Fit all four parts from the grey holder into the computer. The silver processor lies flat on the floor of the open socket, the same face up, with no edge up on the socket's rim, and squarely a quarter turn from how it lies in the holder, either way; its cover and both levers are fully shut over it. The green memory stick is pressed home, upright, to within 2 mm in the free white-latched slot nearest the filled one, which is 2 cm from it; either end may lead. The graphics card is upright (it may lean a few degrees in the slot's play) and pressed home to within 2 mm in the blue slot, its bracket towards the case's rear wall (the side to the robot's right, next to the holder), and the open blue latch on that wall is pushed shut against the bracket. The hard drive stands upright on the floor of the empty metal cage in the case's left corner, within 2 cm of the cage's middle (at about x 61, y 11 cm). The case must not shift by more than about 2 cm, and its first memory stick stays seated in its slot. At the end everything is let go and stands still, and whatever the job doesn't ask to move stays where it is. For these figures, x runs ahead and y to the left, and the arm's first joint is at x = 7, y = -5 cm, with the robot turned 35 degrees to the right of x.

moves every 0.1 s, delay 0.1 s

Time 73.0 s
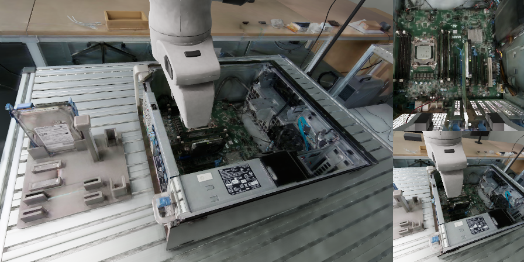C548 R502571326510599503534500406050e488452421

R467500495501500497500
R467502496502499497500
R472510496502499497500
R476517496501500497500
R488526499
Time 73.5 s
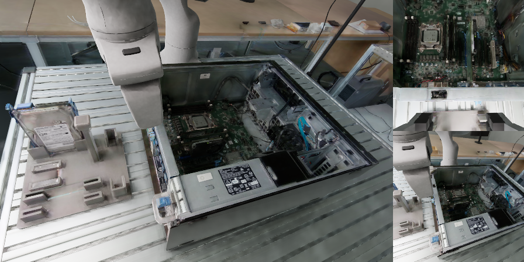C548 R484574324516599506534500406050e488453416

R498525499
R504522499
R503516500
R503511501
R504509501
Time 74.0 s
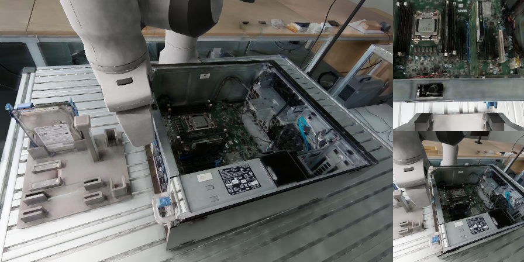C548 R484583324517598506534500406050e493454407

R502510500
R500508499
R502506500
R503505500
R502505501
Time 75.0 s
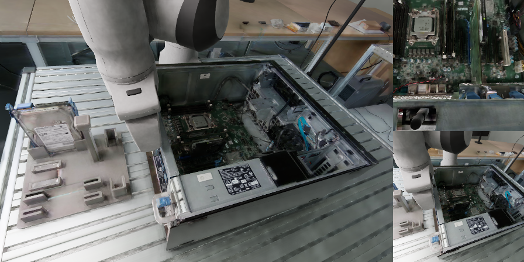C548 R487588325517598505534499406050e496454403

R501502500
R501501501
R501501501
R501501501
R501501501
R501501501
R501501501
R491490498
R481479495
R469465494
R465460497
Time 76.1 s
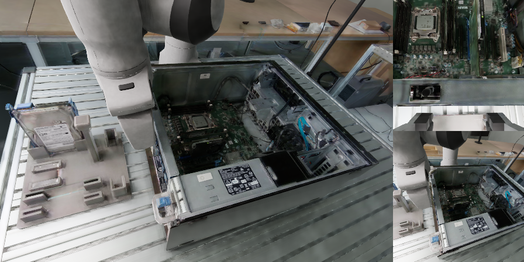C548 R482583323516599505534499406050e494454405

R464473501501500499500
R464487502
R466496501501499500500
R467497500
R465498501501499499500
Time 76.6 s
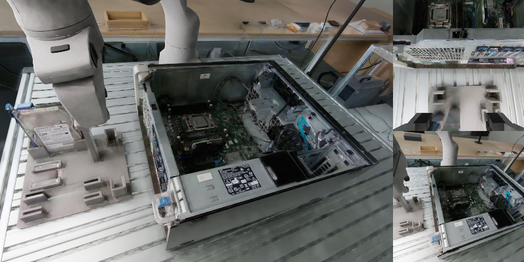C548 R465574323517598506535500406050e488453411

R462500503
R463500502500499499500
R465499501
R465499502500499499500
R468499502
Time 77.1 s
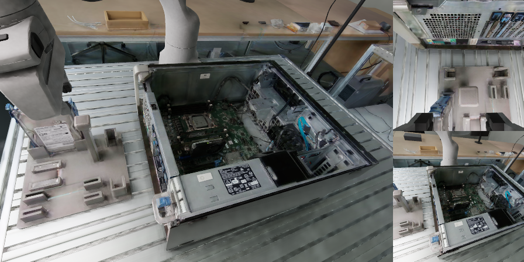C548 R447574325518598507536500407050e489455404

R473499501501499499500
R477499501
R486499500
R489498500
R489499501
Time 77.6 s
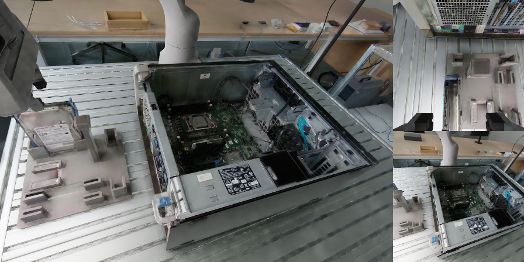C548 R436574325518598508538501407050e490457397

R486499501
R488499501500500499500
R491498500
R490498500
R490499500
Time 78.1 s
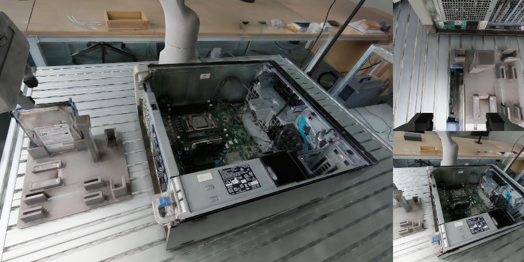C548 R432574325519598508538500407050e490458395

R491499500
R494499500
R497498500
R498498500
R498498500
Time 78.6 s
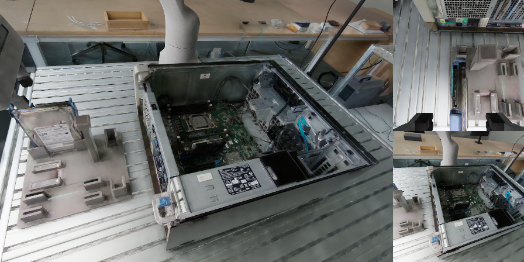C548 R430574325519598508538500407050e490458393

R498498500
R498498500
R498499500
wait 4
R502509501
R504516501
R504519501
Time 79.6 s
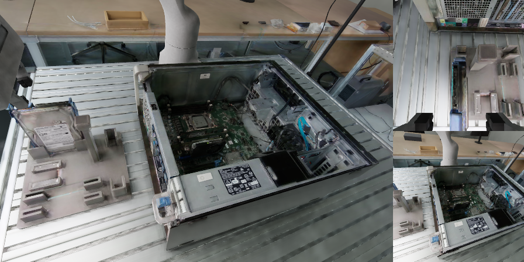C548 R430576326520598508538500407050e490459392

R502510500
R501506500
R501507501
R502509501
R502509501
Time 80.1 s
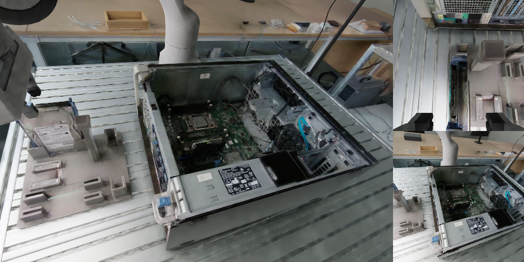C548 R431581326520598508538500407050e491460389

R501507500
R501507501
R501507501
R501505500
hold
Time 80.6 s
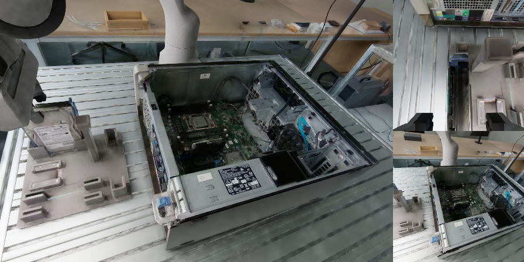C548 R432585326519598508538500407050e491461386

hold
hold
hold
R500500500500500500460
R500500500500500500460
R500500500500500500466
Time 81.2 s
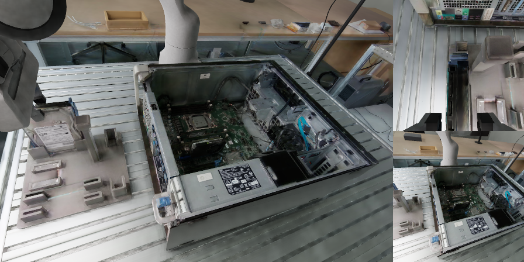C548 R432585326519598508538500407027e491461386

R500500500500500500479
R500500500500500500479
R500500500500500500479
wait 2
R500488500
R500476500
R500454500
